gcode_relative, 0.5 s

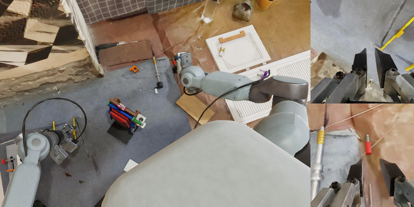R 507 -365 72, 56 -19 -81, -33 -94 0, 25. L 457 227 150, 28 -30 -91, -16 92 -35, 12. Camera 98 18 1202, 25 -15 -96, -52 -85 0

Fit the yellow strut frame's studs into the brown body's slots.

T1 G91 G1 X0.0 Y0.0 Z0.0 A0.0 B0.0 C0.0 S25.9
T2 G91 G1 X-9.1 Y58.8 Z-28.5 A7.1 B-5.9 C-9.7 S11.0
